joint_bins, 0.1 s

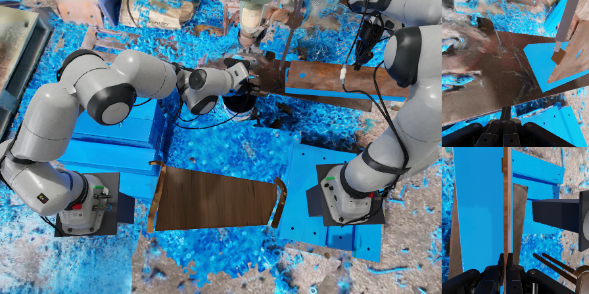R joints 20 16 -30 -120 8 105 82, 427 -564 132, -49 8 -87, -86 11 49, 6. L joints -46 49 -13 -105 8 196 -37, 396 -186 47, 26 -65 -71, -47 -73 50, 0. Camera -175 -17 1163, 28 -1 -96, -4 -100 0

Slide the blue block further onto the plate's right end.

124 139 130 142 130 116 126 0 128 128 128 128 128 128 128 0
